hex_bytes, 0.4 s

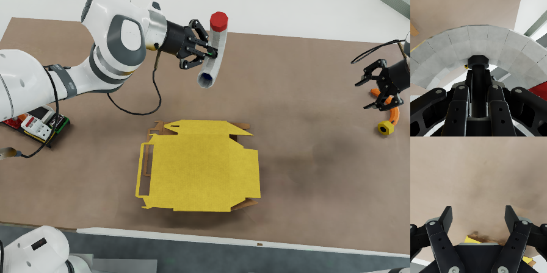R 492 811 526, -41 91 7, 23 17 -96, 73. L 29 694 589, 80 58 15, 24 -54 81, 17. Camera 965, 1 90 43, 100 -2 0

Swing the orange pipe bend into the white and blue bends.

9F393A7D171293C72327C800800800800800800FFF
